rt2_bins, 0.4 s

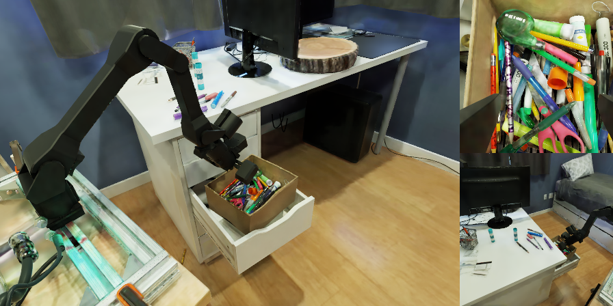R 460 -44 -135, 54 -4 -84, -6 -100 0, 70. Camera -35 -506 413, 58 58 -57, 67 -74 -7

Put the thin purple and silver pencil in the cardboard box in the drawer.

0 114 129 159 128 128 128 1
